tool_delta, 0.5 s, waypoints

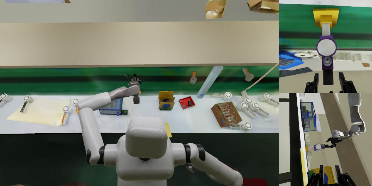R 206 1174 311, -70 -25 66, 22 -97 -13, 25. L -36 1036 741, -4 70 71, -100 2 -8, 46. Camera 1234, 0 85 52, 100 0 0

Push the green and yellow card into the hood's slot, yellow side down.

R464471442520477492501 L500500500500500500501
